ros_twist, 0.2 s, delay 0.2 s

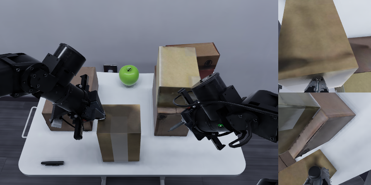R 218 -148 180, 50 24 -83, -63 -56 -54, 9. L 228 78 192, 14 -51 -85, 99 0 16, 0. Camera -120 -4 698, 65 -3 -76, -2 -100 2

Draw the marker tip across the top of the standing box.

right_twist: {linear: {x: 0.031, y: 0.090, z: 0.080}, angular: {x: -0.22, y: -0.45, z: 0.28}}
right_gripper: {position: 0.000}
left_twist: {linear: {x: -0.001, y: 0.006, z: -0.007}, angular: {x: 0.06, y: 0.00, z: 0.04}}
left_gripper: {position: 0.000}
